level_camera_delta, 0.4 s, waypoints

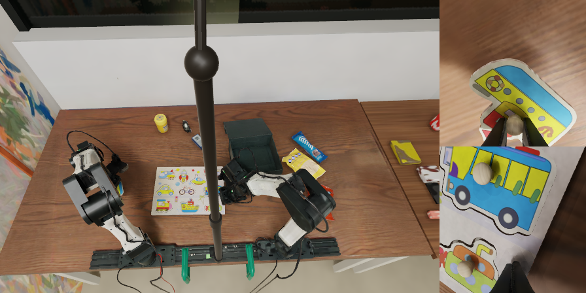R 18 978 406, -42 90 8, 86 38 33, 0. L -426 933 434, 1 100 0, 89 -1 -45, 12. Camera 997, 0 82 57, 100 0 0

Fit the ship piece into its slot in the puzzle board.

R507507493498499497500 L561496493502546502488
